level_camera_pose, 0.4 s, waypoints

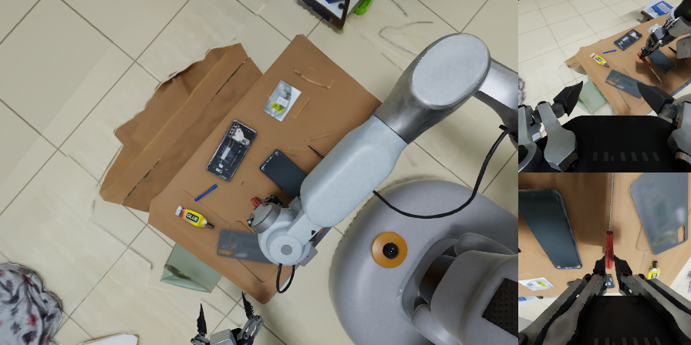R 1 912 -32, -15 98 14, -69 0 -72, 15. L -83 804 -233, -23 68 69, 95 0 32, 92. Camera 966, 0 100 6, 100 0 0
R500728242485598514431500428015 L479701192477568569595500532092

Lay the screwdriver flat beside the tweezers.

R529727271485598513433500426000
